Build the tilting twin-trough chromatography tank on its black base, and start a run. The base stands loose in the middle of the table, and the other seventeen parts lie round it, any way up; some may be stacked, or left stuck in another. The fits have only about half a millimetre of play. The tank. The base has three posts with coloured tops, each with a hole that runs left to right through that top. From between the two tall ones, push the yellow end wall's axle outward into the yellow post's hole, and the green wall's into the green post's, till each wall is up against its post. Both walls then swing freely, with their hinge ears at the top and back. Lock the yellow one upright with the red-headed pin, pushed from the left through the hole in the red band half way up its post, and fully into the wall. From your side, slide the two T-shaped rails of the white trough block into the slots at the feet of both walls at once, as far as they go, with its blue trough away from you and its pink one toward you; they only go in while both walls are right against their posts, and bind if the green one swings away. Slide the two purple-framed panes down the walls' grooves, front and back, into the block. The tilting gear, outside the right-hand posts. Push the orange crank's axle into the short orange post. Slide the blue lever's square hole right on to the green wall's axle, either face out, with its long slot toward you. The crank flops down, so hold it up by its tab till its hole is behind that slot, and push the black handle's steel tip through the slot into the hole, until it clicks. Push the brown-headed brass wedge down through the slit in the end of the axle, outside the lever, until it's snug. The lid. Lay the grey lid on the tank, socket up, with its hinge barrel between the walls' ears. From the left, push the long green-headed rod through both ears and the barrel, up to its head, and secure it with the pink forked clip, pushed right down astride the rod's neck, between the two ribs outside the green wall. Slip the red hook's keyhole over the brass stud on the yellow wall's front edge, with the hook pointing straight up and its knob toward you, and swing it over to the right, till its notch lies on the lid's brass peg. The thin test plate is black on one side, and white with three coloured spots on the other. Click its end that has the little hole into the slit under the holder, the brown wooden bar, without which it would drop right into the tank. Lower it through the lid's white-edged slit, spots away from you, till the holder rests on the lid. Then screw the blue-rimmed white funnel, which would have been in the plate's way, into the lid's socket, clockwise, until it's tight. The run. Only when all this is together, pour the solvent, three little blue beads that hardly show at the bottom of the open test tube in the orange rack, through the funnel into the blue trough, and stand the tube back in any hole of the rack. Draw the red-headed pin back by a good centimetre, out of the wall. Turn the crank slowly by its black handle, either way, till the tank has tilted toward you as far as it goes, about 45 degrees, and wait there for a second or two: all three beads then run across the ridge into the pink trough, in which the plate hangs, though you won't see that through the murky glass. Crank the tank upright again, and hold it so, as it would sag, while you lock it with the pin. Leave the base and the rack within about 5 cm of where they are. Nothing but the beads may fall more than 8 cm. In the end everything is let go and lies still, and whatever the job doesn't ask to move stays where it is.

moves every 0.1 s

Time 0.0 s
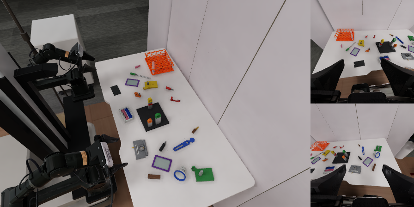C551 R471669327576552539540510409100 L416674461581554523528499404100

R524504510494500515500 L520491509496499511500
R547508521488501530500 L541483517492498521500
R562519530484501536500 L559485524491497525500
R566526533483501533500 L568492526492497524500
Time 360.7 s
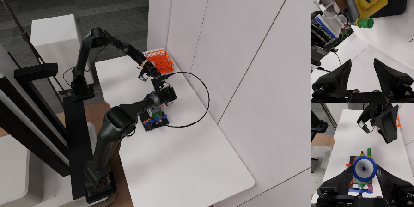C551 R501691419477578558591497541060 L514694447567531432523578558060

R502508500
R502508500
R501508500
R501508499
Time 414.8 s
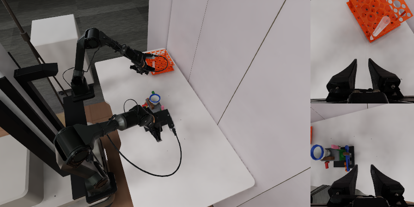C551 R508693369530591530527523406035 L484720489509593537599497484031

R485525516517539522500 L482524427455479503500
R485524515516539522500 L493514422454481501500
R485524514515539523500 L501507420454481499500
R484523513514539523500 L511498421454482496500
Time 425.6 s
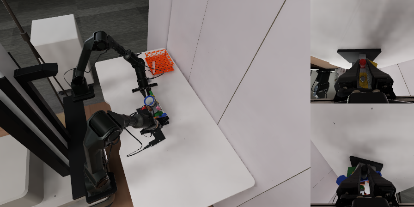C551 R506723383516589542413533463016 L491725438522577440593502536014

R501507499
R500507499
R499507499
R499507498
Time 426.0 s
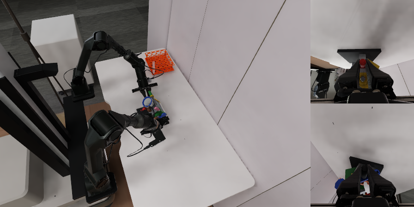C551 R506724383516589542413533463016 L491725438522577440593502536014

R499508498
R499507498
R498507498
R498507498
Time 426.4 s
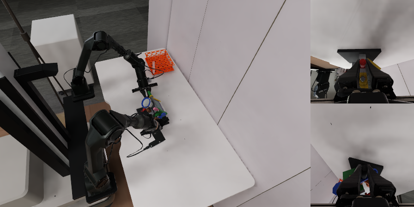C551 R506726383517589542413533464016 L491725438522577440593502536014

R497507498
R498506498
R498504499
R498502499
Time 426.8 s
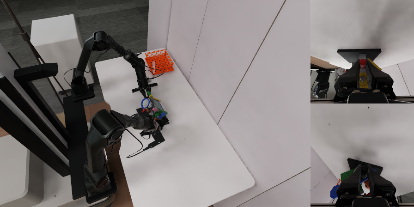C551 R505727383517589542413533464016 L491725438522577440593502536014

R499502499
R499502499
R499502499
R499502499
hold
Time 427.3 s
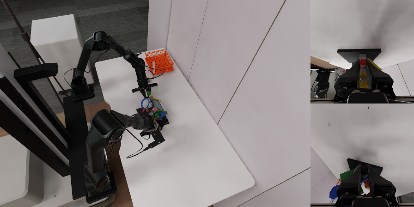C551 R505727383516589542413533463016 L491725438522577440593502536014

hold
hold
hold
hold
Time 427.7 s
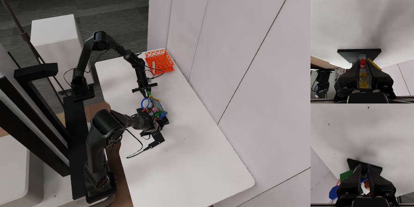C551 R505727383516589542413533463016 L491725438522577440593502536014

hold
hold
hold
hold
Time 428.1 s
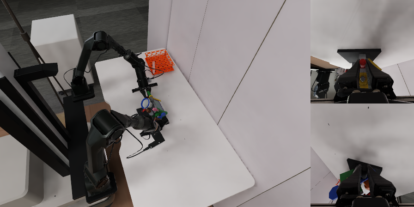C551 R505727383516589542413533463016 L491725438522577440593502536014

hold
hold
hold
hold
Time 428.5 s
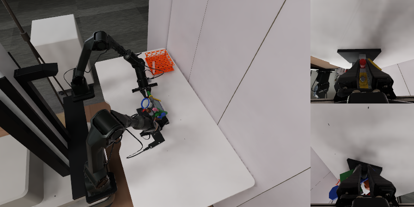C551 R505727383516589542413533463016 L491725438522577440593502536014

hold
hold
hold
hold
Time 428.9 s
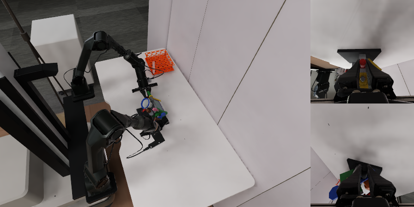C551 R505727383516589542413533463016 L491725438522577440593502536015

R501498500
R502496501
R502495502
R502493502
R502492503
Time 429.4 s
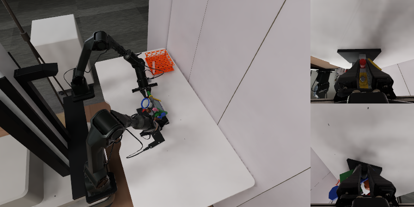C551 R505727383516590541413533463016 L491725438522577440593502536015

R503490504
R503489504
R503488504
R503486504
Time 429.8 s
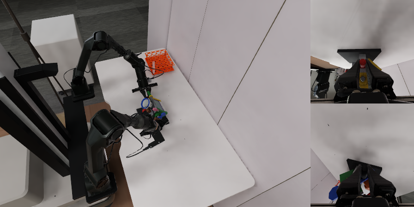C551 R505727382516590540413532463016 L491725438522577440593502536015

R503485505
R503484505
R502483504
R502482504
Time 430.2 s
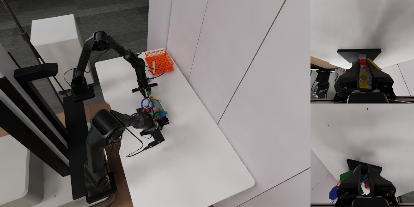C551 R505727382516591539412531464016 L491725438522577440593502536015

R501481504
R501480504
R500500500500500500490
hold
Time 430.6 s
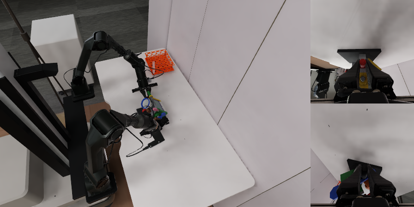C551 R505726382516591539412531464016 L491725438522577440593502536015

hold
hold
R500500501501500500490
R501501502502499500490
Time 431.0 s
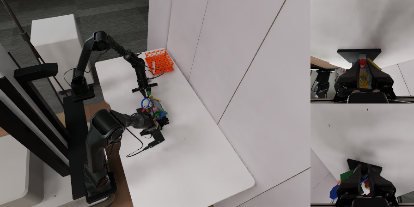C551 R505727382516590540412532463016 L491725438522577440593502536015

R501499503
R502496503
R502494503
R502492503
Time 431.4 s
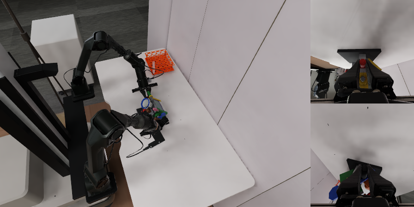C551 R505727383515590541413532463016 L491725438522577440593502536015

R503491504
R503489505
R503488505
R503486505
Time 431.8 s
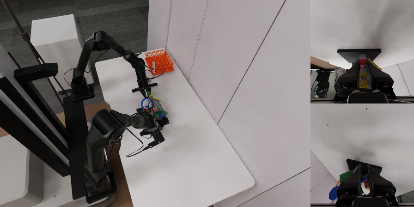C551 R505727382515591540412530464016 L491725438522577440593502536015

R503485505502500498490
R503484505502499498490
R502483505502499498490
R502482505503499498490
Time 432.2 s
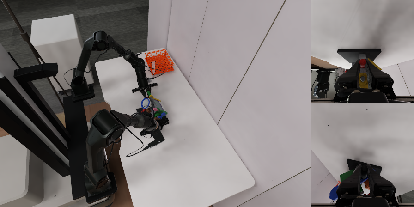C551 R505727382515591539412530464016 L491725438522577440593502536015

R501481505503499498490
R501480504503499498490
R499479504
R498482503
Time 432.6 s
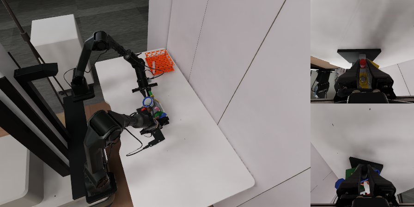C551 R505723383517590541412533465016 L491725438522577440593502536015

R497487502
R496489502
R496489502
R495490501
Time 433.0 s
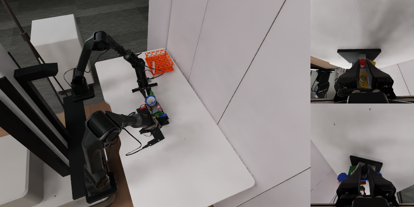C551 R505721383517589541413533464016 L491725438522577440593502536015

R495491501
R495491500
R494492500
R494492500
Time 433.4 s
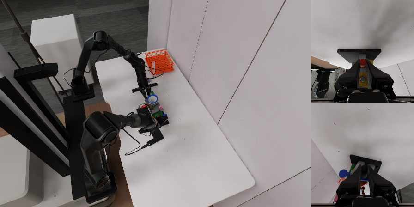C551 R504720383517589542413533464016 L491725438522577440593502536015

R494493500
R493493499
R493493499
R493494499
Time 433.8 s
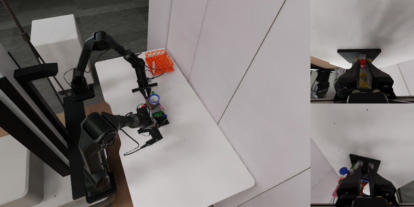C551 R503719382517589542413533465016 L491725438522577440593502536015

R493495499
R493495499
R494496499
R496496500
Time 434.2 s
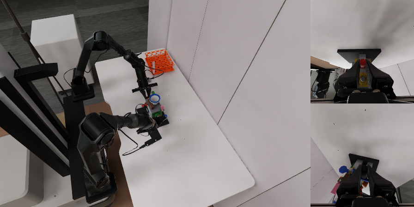C551 R502719382517589542413533465016 L491725438522577440593502536015

R497496500
R497497500
R497497500
R498497501
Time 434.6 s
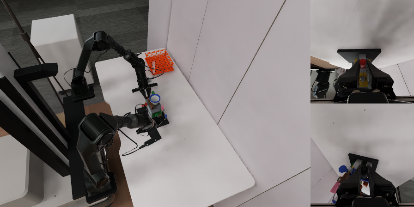C551 R501718381517589542413533464016 L491725438522577440593502536015

R499497501
R500498501
R501498501
R501498502
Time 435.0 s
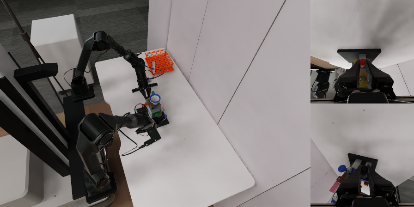C551 R500718381516590541413533464016 L491725438522577440593502536015

R501498502
R501498501
R502498501
R501499501
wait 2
L501500497
L503500495
L503499495
L504499493
L505499491
L505500492
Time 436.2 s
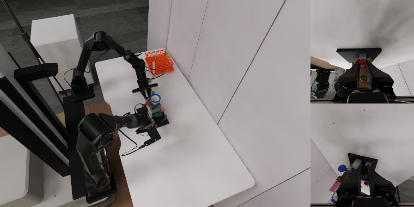C551 R500718381516590541413533463016 L492725437522577440593501536015

L505500491
L505500490
L505500491
L504500493
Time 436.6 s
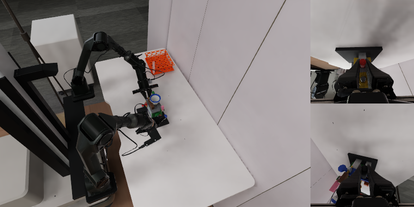C551 R500718381516590541413533463016 L492725435522577441593501536015

L504500495
L503500496
L503500496
L503500497
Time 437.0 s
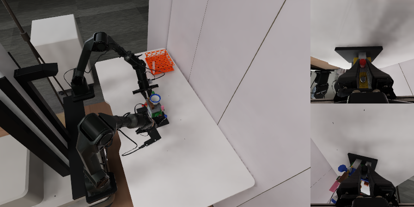C551 R500718381516590541413533463016 L493725435522577440593501536015

L503500497
L500500500
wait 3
R500500500500500500515 L500500500500500500515
R500500500500500500515 L500500500500500500515
R500500500500500500512 L500500500500500500512
R501500499
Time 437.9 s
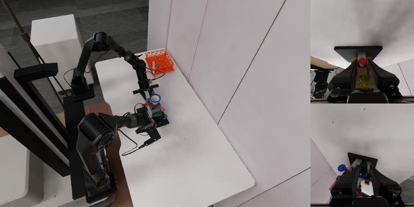C551 R500718382516590542413533463029 L493725435523577440593501537028

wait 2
R500488493 L496491509
R498476487 L492481517
R493460480 L487465528
R491452474 L485453538
